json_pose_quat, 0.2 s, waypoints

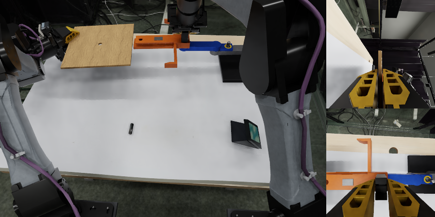R 503 -19 137, 48 3 -88, 6 -100 0, 20. L 527 332 96, 70 -71 0, 2 1 100, 6. Camera -85 -3 556, 58 6 -81, 6 -100 -3
{"right": {"position": [0.503, -0.019, 0.137], "rotation": [0.008, -0.968, -0.030, -0.248], "gripper": 0.020}, "left": {"position": [0.527, 0.332, 0.096], "rotation": [0.656, 0.653, 0.277, 0.259], "gripper": 0.006}}

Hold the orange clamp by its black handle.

{"right": {"position": [0.497, -0.019, 0.136], "rotation": [0.002, -0.972, -0.032, -0.234], "gripper": 0.005}, "left": {"position": [0.532, 0.310, 0.097], "rotation": [0.656, 0.653, 0.278, 0.258], "gripper": 0.000}}
